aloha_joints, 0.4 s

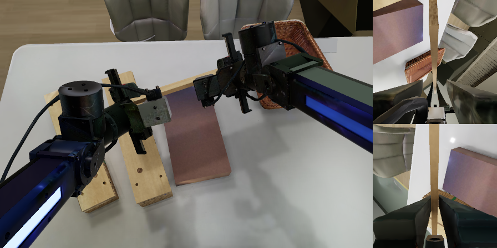R joints 8 116 80 -14 -7 -89, 509 -144 252, 59 23 -77, -77 -11 -62, 8. L joints -20 110 63 11 26 68, 457 28 286, 55 -63 -54, 76 11 64, 35. Camera 173 13 800, 38 -8 -92, -21 -98 0
[-0.357, 1.917, 1.100, 0.197, 0.454, 1.193, 0.42, 0.135, 2.021, 1.388, -0.246, -0.118, -1.557, 0.10]

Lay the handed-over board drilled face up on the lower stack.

[-0.390, 2.032, 1.187, 0.223, 0.424, 1.164, 0.40, 0.136, 2.021, 1.389, -0.245, -0.115, -1.561, 0.00]
